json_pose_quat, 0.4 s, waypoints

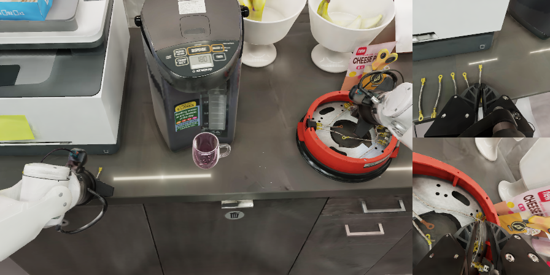R 657 -398 53, 66 6 -75, 65 -53 54, 11. L 491 250 11, 53 -11 -84, -20 -98 0, 2. Camera 17 12 869, 57 -3 -82, -6 -100 0
{"right": {"position": [0.657, -0.398, 0.053], "rotation": [0.146, 0.814, 0.460, 0.324], "gripper": 0.011}, "left": {"position": [0.491, 0.250, 0.011], "rotation": [0.027, 0.955, -0.098, 0.278], "gripper": 0.002}}

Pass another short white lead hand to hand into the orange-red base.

{"right": {"position": [0.652, -0.391, 0.071], "rotation": [0.145, 0.814, 0.460, 0.324], "gripper": 0.010}, "left": {"position": [0.489, 0.251, 0.024], "rotation": [0.027, 0.956, -0.096, 0.275], "gripper": 0.000}}
